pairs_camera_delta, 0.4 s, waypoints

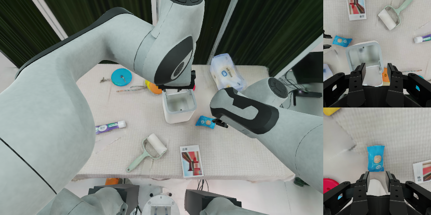R 245 41 793, -24 30 92, -22 91 -35, 30. L 34 -69 604, -1 38 92, -100 0 -1, 41. Camera 874, 0 -38 -92

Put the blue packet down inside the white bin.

R: position x=-5 y=+20 z=+48 rotation rx=+7.3 ry=+15.8 rz=-4.2 grip=+48 | L: position x=-17 y=-5 z=+0 rotation rx=+0.0 ry=+1.6 rz=+3.0 grip=+1
